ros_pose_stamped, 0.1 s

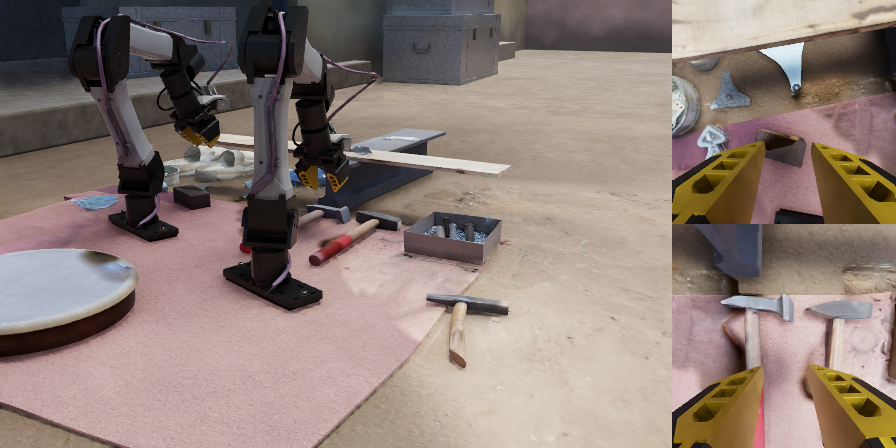R 293 -31 97, 29 8 -95, 38 -93 3, 44. L 225 334 148, 42 5 -90, 14 -99 1, 44. Camera -660 -1143 454, 63 72 -29, 75 -66 0
right_pose: {position: {x: 0.2932, y: -0.0313, z: 0.0970}, orientation: {x: -0.970, y: -0.191, z: -0.151, w: 0.013}}
right_gripper: {position: 0.0438}
left_pose: {position: {x: 0.2251, y: 0.3341, z: 0.1481}, orientation: {x: -0.973, y: -0.071, z: -0.218, w: 0.010}}
left_gripper: {position: 0.0441}

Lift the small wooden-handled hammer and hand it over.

right_pose: {position: {x: 0.2527, y: -0.1252, z: 0.0657}, orientation: {x: -0.959, y: -0.272, z: -0.068, w: -0.045}}
right_gripper: {position: 0.0441}
left_pose: {position: {x: 0.2250, y: 0.3341, z: 0.1482}, orientation: {x: -0.973, y: -0.071, z: -0.218, w: 0.010}}
left_gripper: {position: 0.0437}
